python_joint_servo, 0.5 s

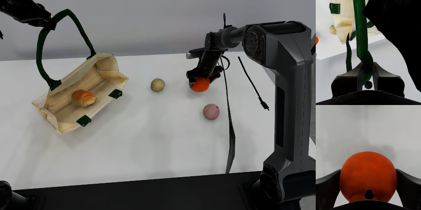R joints 1 133 -89 3 41 -9, 470 -240 69, 21 4 -98, -21 98 0, 76. L joints -3 88 -84 -19 56 33, 406 237 370, 56 -30 -77, 47 88 0, 14. Camera -119 -32 623, 65 -3 -76, -6 -100 0
right.servo_j([0.013, 2.319, -1.550, 0.060, 0.718, -0.162])
right.gripper.move(0.076)
left.servo_j([-0.054, 1.532, -1.474, -0.323, 0.971, 0.568])
left.gripper.move(0.014)

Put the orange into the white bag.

right.servo_j([0.265, 2.125, -1.268, 0.251, 0.310, -0.245])
right.gripper.move(0.035)
left.gripper.move(0.000)
